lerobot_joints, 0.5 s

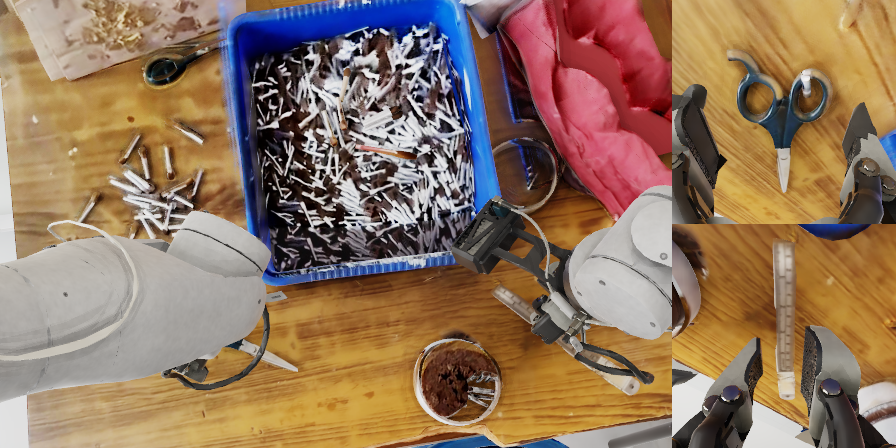R joints -7 -34 -9 -111 -13 16 66, 360 -203 58, 9 9 -99, 67 -74 0, 27. L joints -21 -78 55 -91 -144 31 30, 407 155 25, 10 14 -98, 83 -55 1, 84. Camera 190 45 962, 31 -5 -95, -15 -99 0
{"right_j1.pos": -6.6, "right_j2.pos": -33.7, "right_j3.pos": -9.1, "right_j4.pos": -110.9, "right_j5.pos": -12.7, "right_j6.pos": 16.4, "right_j7.pos": 66.4, "right_grip.pos": 22, "left_j1.pos": -21.3, "left_j2.pos": -78.2, "left_j3.pos": 54.6, "left_j4.pos": -91.2, "left_j5.pos": -143.8, "left_j6.pos": 31.3, "left_j7.pos": 30.2, "left_grip.pos": 70}

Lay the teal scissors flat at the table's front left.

{"right_j1.pos": -6.6, "right_j2.pos": -33.7, "right_j3.pos": -9.1, "right_j4.pos": -110.9, "right_j5.pos": -12.7, "right_j6.pos": 16.4, "right_j7.pos": 66.4, "right_grip.pos": 22, "left_j1.pos": -19.3, "left_j2.pos": -78.8, "left_j3.pos": 55.0, "left_j4.pos": -89.5, "left_j5.pos": -143.0, "left_j6.pos": 30.6, "left_j7.pos": 29.9, "left_grip.pos": 70}
